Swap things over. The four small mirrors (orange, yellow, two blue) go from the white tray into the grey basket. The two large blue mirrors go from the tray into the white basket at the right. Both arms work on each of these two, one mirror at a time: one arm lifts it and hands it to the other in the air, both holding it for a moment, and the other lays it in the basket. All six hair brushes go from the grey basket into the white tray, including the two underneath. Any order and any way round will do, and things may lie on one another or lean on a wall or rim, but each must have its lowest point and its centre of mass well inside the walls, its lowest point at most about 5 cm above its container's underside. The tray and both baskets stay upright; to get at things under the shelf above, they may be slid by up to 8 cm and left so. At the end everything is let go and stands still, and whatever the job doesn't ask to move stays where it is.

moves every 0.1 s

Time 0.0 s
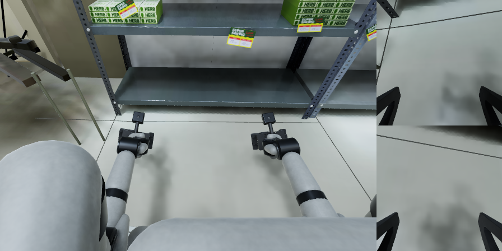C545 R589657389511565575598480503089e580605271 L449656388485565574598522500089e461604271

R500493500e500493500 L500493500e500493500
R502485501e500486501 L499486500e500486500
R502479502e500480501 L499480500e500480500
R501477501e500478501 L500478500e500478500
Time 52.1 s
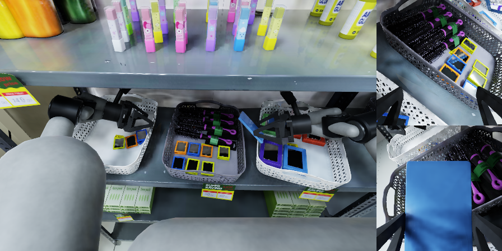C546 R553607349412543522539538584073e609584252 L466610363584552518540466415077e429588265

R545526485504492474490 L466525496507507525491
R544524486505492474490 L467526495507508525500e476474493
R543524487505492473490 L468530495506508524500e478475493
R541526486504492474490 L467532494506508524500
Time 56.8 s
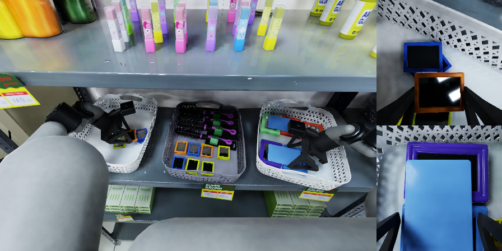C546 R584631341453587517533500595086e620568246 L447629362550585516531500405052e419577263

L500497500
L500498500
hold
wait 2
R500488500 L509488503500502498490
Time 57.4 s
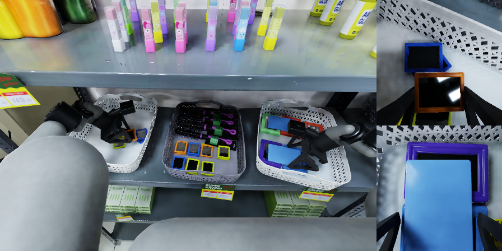C546 R584631341453587516533500594086e620568246 L447628362551585516531500405052e419577263

R501477500 L517476506501504497490
R506472506505505500500 L533464509502508497490
R508476509508509502500 L546460509502510496490
R513480509511515505500 L560471501501512498490
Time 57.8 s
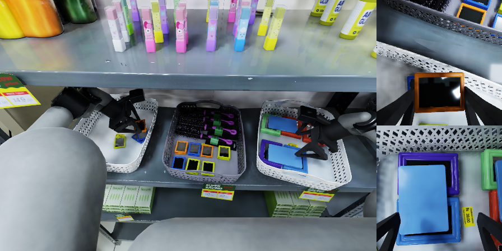C546 R588619346455585528540491591086e619570242 L460616363555583511520499402052e420574268

R517480510514518506500 L566482495500513501490e505487521
R520477510516519506500 L571495487500515502490e508490521
R521476510516519506500 L566500487502513503490
R518480507514516506500 L564508487503512503490
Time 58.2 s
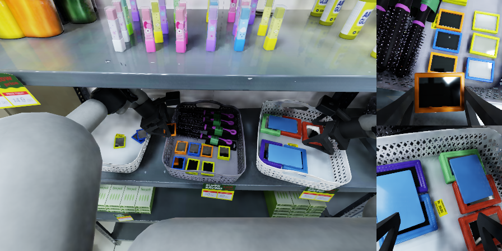C546 R596610350460573555561477575086e613580234 L488616356554584497500497400052e424573275

R514484504511513505500 L566516484502513502490
R508491501506507503500e495503492 L559526486502510502490
R503496499502503501500e502496496 L552532491502507502490
L532529497502504502490e519509510
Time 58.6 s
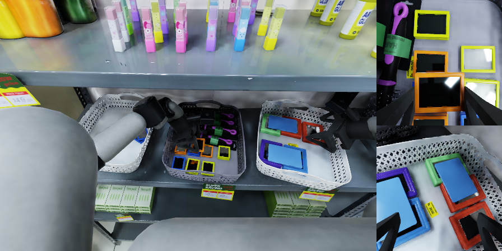C546 R598607351462567564569474568086e610583231 L508626350551586490487497401052e432578280

L518521500e512505506
L505514506
L501515506
L502509503502500500516
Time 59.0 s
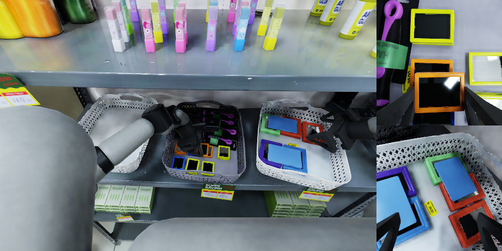C546 R599607351462567564569474568086e610583231 L512634350550586490485498401052e435580282

L502505501501500500516
L502501501501500500513
L501501502
L501501502
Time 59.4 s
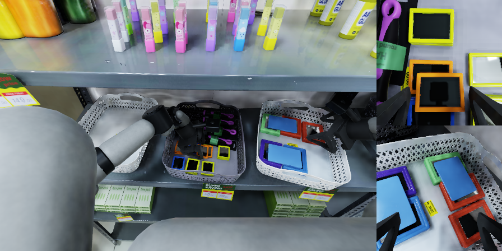C546 R599607351463567564569474568086e610583231 L512634350550586490485497401065e435580282

L501501502
hold
hold
hold
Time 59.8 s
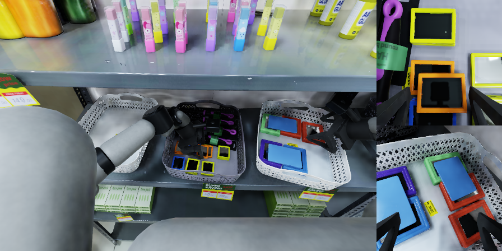C546 R599607351463567564569474568086e610583231 L513635350550586491485498401065e435580282

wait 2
L500487500
L499475500
L488468505500499499500
L475469510
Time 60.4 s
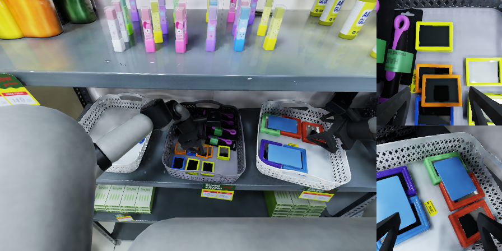C546 R599607351463567564569474568086e610583231 L511627351551585492486499401065e433578282

L453471517500496499500
L442471518500495498500
L434476518499494499500
L433484513498494499500
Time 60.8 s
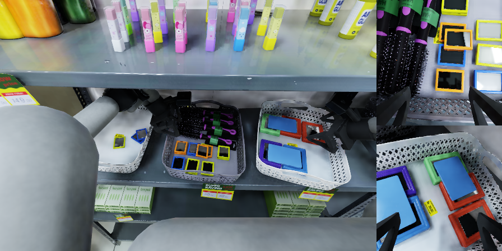C546 R599607351463567564569474568086e610583231 L489615361554584498493502400065e425571278

L432493509498493499500e477477486
L429498507498492499500e479477485
L428506506499491500507
L429511505500490500507
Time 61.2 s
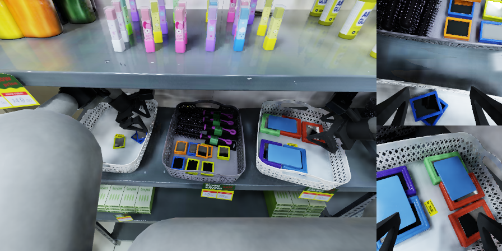C546 R599607351463567564569474568086e610583231 L461615364555584503504501400069e417565273

L434524495499491501500
L437531491498491501500
L451527490498492501500
L462519493499493501500
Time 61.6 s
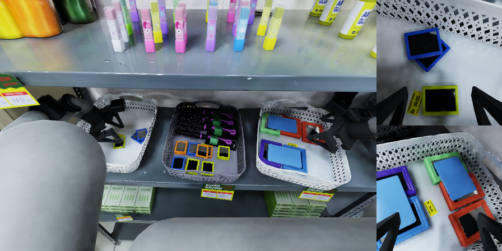C546 R599607351463567564569474568086e610583231 L440626362553585507515499401071e415565268

L483506497
L494499500
L500496501
L500496501
L500496501
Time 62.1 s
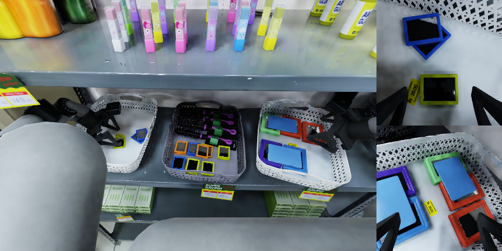C546 R599607351463567564569474568086e610583231 L436628361552585508517499402071e415565267

L500496501
L500497501
L500498501
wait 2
L500506500
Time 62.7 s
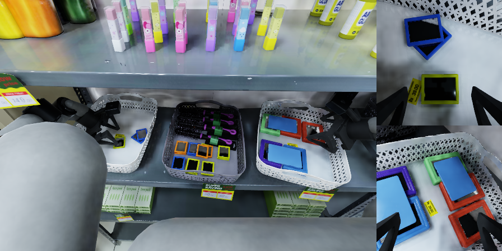C546 R599607351463567564569474568086e610583231 L436628361552585509517500401071e415565267

L500513500500499500500
L500517499
L500516498
L501516498
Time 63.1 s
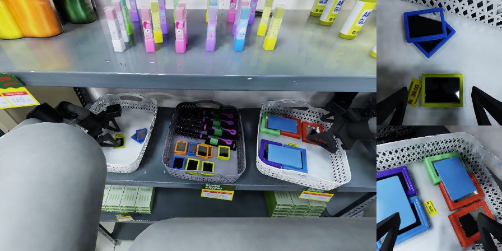C546 R599607351463567564569474568086e610583231 L435632362552585510518500402071e416567268

L500516499
L501512499
L501507499
L501503499500500501463
